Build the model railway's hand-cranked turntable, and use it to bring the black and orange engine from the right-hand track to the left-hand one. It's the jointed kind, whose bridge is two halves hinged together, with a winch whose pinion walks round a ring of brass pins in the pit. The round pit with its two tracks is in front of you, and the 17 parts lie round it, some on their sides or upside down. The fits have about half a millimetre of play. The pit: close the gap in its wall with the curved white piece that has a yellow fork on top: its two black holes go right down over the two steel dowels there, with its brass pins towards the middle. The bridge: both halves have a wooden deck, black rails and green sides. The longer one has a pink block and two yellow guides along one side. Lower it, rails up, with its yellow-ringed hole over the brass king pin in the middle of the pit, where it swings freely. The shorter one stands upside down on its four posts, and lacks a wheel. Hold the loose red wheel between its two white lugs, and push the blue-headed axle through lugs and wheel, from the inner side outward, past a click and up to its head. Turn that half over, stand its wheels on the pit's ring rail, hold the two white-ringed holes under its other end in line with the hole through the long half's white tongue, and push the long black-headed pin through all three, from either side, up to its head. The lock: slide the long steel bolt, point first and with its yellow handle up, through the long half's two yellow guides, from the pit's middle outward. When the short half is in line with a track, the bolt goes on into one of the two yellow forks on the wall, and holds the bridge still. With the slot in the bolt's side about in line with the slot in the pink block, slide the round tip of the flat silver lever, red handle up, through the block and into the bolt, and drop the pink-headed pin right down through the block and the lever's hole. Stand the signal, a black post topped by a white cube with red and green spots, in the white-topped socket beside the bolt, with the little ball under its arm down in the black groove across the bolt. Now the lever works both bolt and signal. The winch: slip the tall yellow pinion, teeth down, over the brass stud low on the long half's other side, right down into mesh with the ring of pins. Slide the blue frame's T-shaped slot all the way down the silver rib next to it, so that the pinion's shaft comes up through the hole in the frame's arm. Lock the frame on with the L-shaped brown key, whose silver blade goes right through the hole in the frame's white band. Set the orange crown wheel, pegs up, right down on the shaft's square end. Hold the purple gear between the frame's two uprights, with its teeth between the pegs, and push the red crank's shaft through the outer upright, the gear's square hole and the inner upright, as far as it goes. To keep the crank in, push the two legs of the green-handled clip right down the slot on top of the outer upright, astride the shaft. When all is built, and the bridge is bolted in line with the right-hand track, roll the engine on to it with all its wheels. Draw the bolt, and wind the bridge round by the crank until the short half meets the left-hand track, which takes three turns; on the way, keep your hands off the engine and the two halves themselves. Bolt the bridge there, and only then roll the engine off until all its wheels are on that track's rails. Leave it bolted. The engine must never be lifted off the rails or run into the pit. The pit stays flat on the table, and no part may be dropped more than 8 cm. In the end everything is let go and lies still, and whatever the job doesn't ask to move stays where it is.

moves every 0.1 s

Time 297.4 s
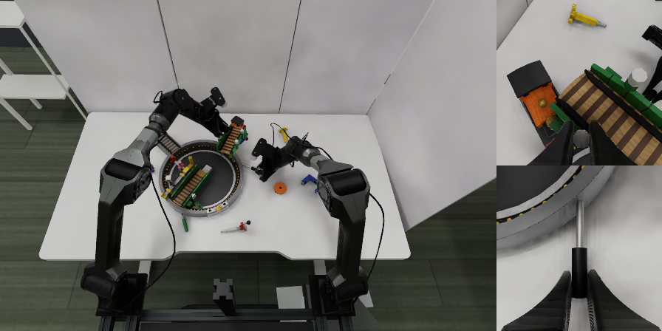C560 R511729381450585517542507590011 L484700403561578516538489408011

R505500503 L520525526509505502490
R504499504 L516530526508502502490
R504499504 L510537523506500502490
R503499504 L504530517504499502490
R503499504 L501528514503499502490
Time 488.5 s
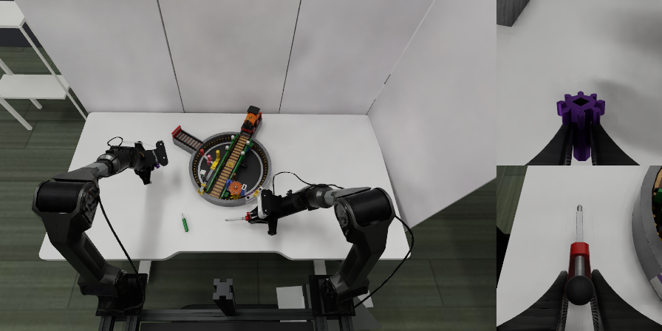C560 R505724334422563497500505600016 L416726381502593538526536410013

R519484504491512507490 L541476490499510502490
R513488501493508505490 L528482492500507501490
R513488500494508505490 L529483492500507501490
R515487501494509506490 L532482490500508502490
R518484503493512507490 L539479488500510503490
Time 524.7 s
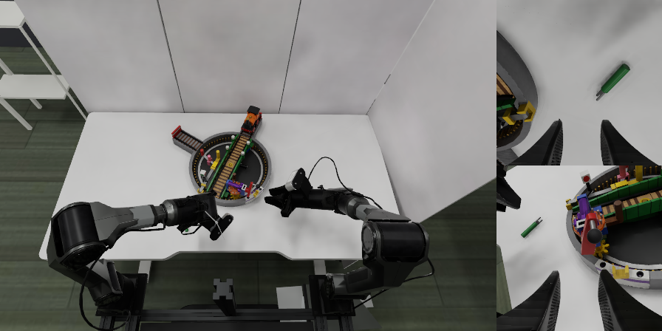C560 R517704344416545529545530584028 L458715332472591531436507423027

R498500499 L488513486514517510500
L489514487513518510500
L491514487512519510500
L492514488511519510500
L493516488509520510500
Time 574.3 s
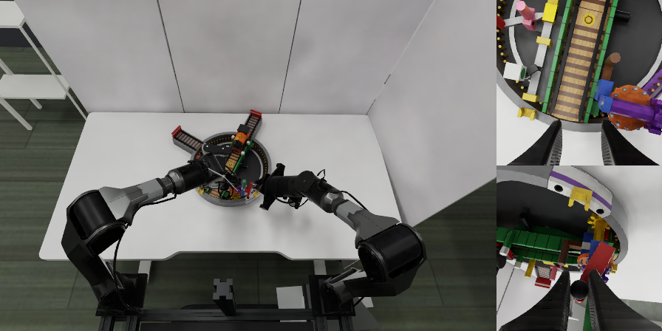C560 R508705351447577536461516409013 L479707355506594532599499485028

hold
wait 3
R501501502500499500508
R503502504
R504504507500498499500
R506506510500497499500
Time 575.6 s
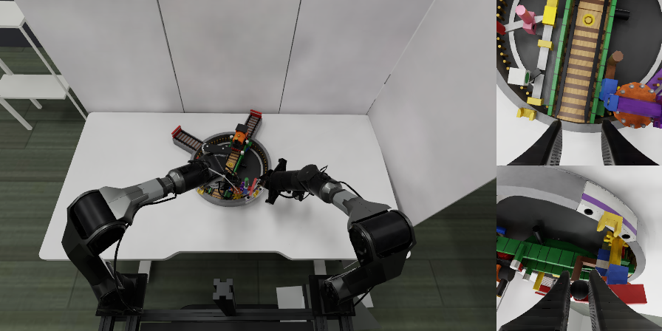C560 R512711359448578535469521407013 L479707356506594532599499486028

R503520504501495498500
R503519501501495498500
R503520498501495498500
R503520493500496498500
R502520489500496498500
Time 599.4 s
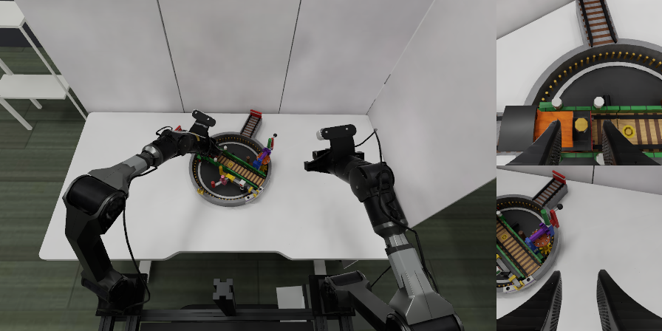C560 R548659353485568572598501520026 L472705392537577552583498445029

L502510504
L503512504
L503508503
L502506503
L502505503
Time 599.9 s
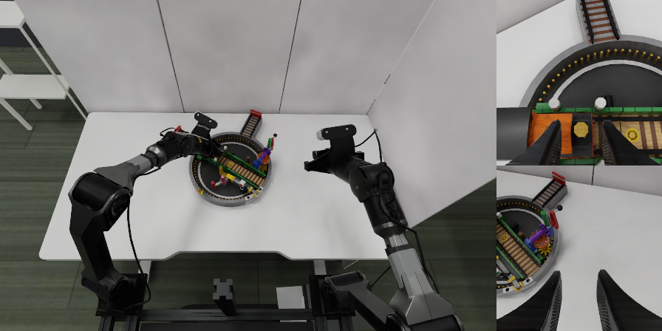C560 R548659353485567572598501520026 L473709393536577552584498445029

L502507503
L503507504
L502506503
L502504502
L501502501
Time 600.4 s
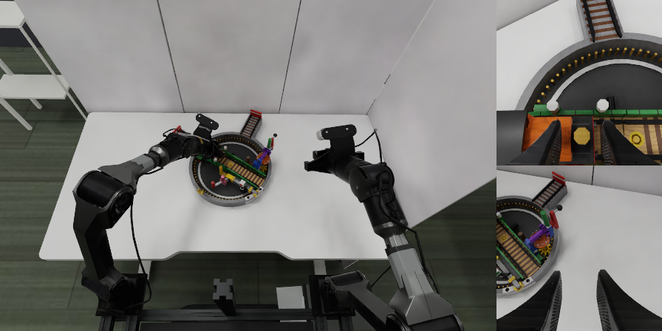C560 R548659353485567572598501520026 L473712395536577552584498445029

hold
hold
hold
L500500501500501499495
L498500502500501499495
L495500503500500500492
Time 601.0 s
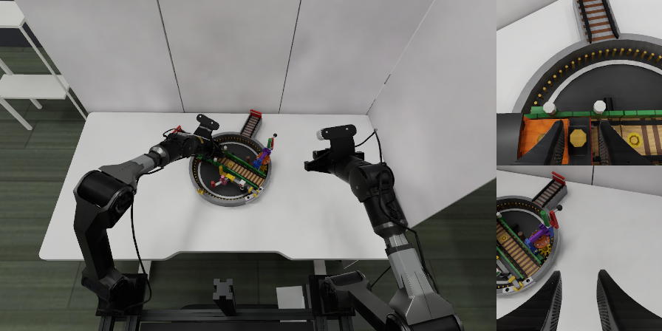C560 R548659353485567572598501520026 L474712394537577552583498444024

L492500505500499500492
L490500506500499500495
L489500507
L487500507
L485500508
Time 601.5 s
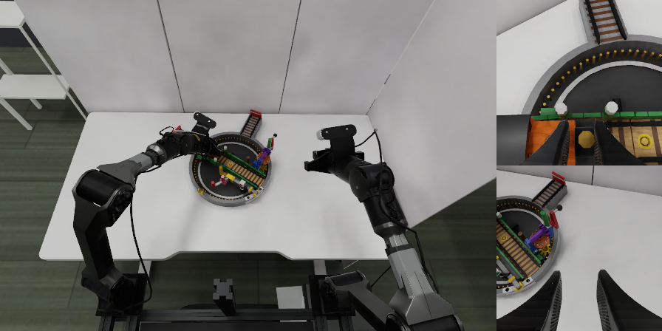C560 R548659353485567572598501520026 L471712397537577552583498444018

L483500509
L482500509
L482501509
L481502509
L481502509
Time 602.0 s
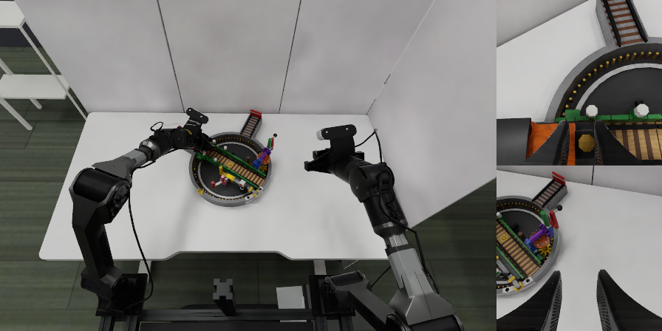C560 R548659353485567572598501520026 L465711401537576553583498444018

L481502508
L482502508
L483502507
L484502506
L486502505
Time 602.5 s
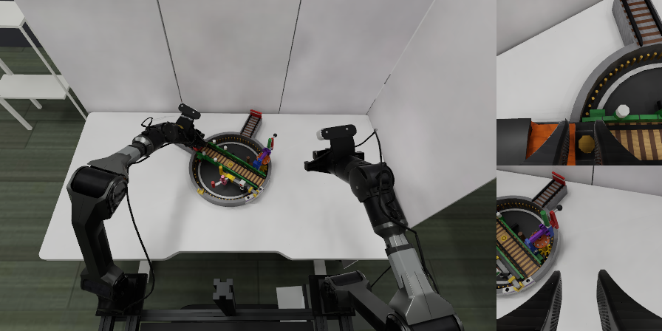C560 R548659353485567572598501520026 L459711405537576553583498444018

L488502503
L490502502
L491502502
L492502501
L492502501
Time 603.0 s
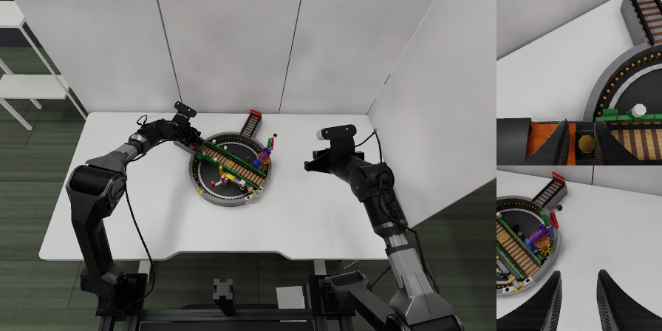C560 R548659353485567572598501520026 L456712407537576553583498444018

L492502501
L494502501
L495502500
L497502498
L497501498
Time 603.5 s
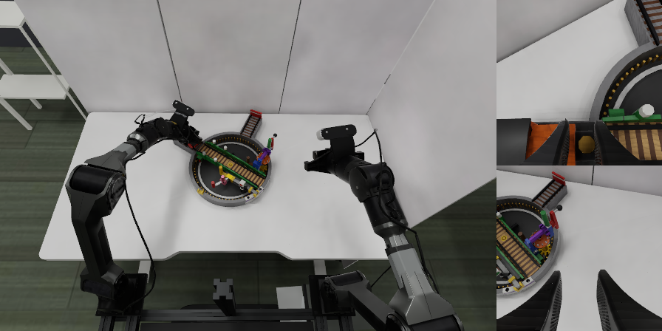C560 R548659353485567572598501520026 L454712408537576553583498444018

L497501497
L498501498
L498501498
hold
hold
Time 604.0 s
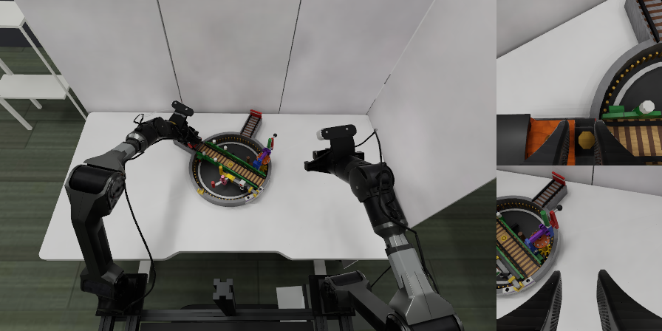C560 R548659353485567572598501520026 L454712408537577552583497444018

hold
hold
hold
L498491496500500500514
L495481492500500500514
L492463487500500500507
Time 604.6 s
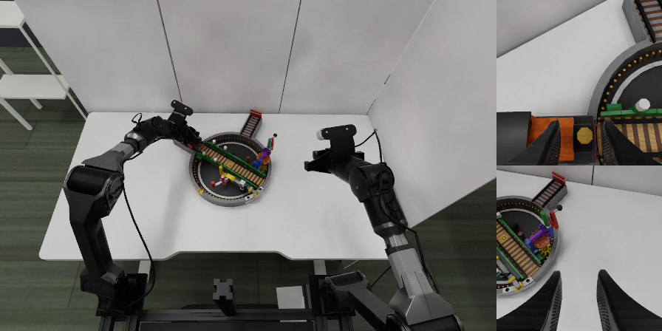C560 R548659353485567572598501520026 L453709407538577551583496444031

L490449484
L491442485500500500509
L493439489501500500509
L494447492501500500505
L495456493
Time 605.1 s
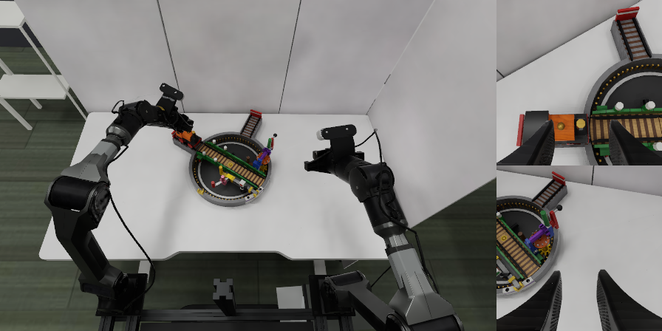C560 R548659353485567572598501520026 L451687402539576551582496443039

L495468495
L495474496
L496483497
L497490498
L497494499
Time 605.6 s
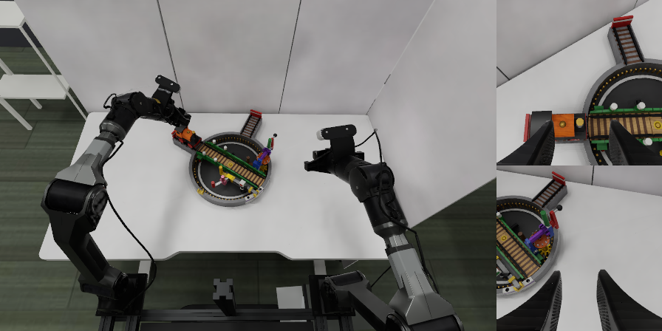C560 R548659353485567572598501520026 L450681401539577550582495443039

L497495500
L498495500
L498495500
L498495500
L499497500
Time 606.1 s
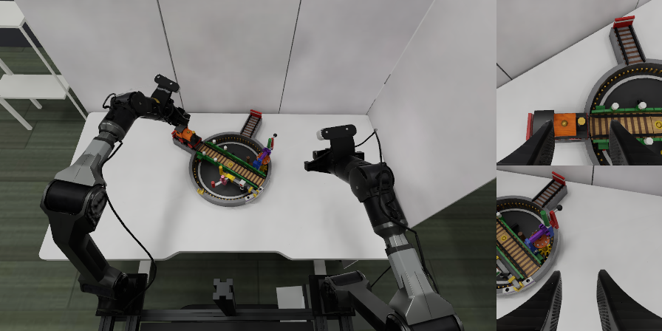C560 R548659353485567572598501520026 L450680401539577551583496444039

L499498500
hold
hold
hold
hold
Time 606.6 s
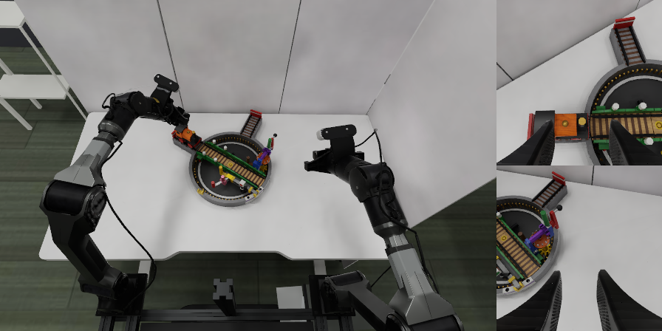C560 R548659353485567572598501520026 L450679401539577551583496444039

hold
hold
hold
hold
hold
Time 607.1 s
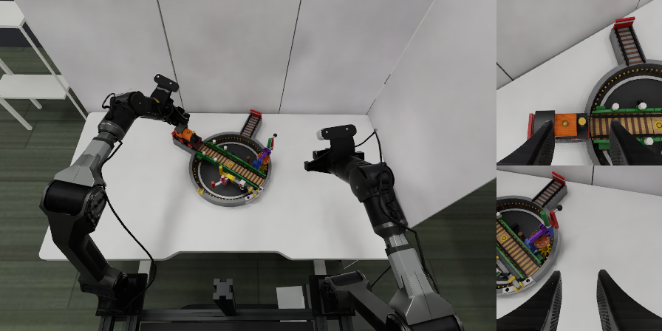C560 R548659353485567572598501520026 L450679401539577551583496444039

hold
hold
hold
hold
hold
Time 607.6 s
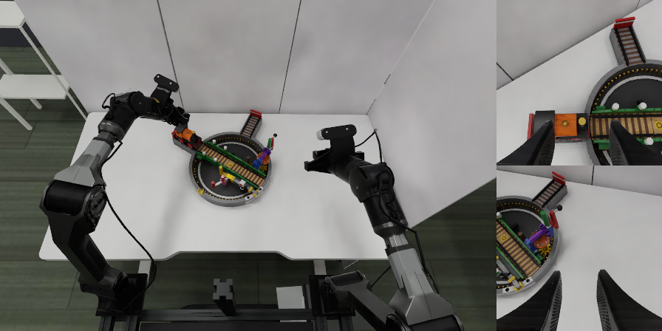C560 R548659353485567572598501520026 L450679401539577551583496444039

done
